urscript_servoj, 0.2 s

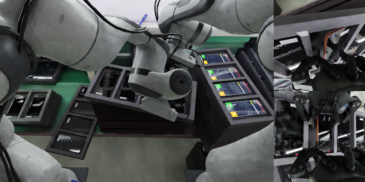R joints 1 2 14 -131 29 120 5, 432 -84 389, -26 39 -88, 20 92 35, 67. L joints -24 4 -31 -138 59 141 -84, 374 -75 357, 55 12 -83, 24 93 29, 64. Camera -123 -5 991, 62 1 -79, 2 -100 0
servoj([0.0228, 0.0389, 0.2410, -2.2827, 0.5123, 2.0947, 0.0893]) # right
rq_move(60) # right
servoj([-0.4170, 0.0720, -0.5380, -2.4072, 1.0342, 2.4636, -1.4619]) # left
rq_move(67) # left

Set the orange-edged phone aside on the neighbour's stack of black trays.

servoj([0.0313, 0.0427, 0.2490, -2.2609, 0.5165, 2.0820, 0.1201]) # right
rq_move(62) # right
servoj([-0.4153, 0.0564, -0.5374, -2.4092, 1.0237, 2.4253, -1.4255]) # left
rq_move(69) # left
